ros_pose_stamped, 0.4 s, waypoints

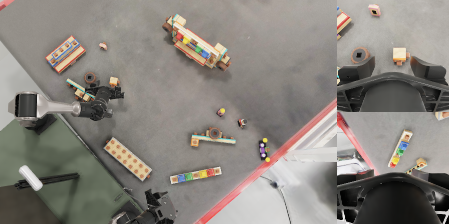R 197 -348 213, 55 -12 -83, 23 97 1, 71. L 329 191 63, 46 44 -77, 63 -78 -7, 77. Camera 304 -226 1498, 10 10 -99, 74 -68 0
right_pose: {position: {x: 0.1969, y: -0.3479, z: 0.2132}, orientation: {x: 0.113, y: 0.949, z: -0.028, w: 0.294}}
right_gripper: {position: 0.0714}
left_pose: {position: {x: 0.3290, y: 0.1909, z: 0.0626}, orientation: {x: -0.891, y: -0.302, z: -0.306, w: 0.146}}
left_gripper: {position: 0.0766}

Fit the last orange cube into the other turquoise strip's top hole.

right_pose: {position: {x: 0.1969, y: -0.3476, z: 0.2132}, orientation: {x: 0.114, y: 0.949, z: -0.027, w: 0.294}}
right_gripper: {position: 0.0719}
left_pose: {position: {x: 0.3416, y: 0.1781, z: 0.0750}, orientation: {x: -0.893, y: -0.295, z: -0.323, w: 0.110}}
left_gripper: {position: 0.0772}
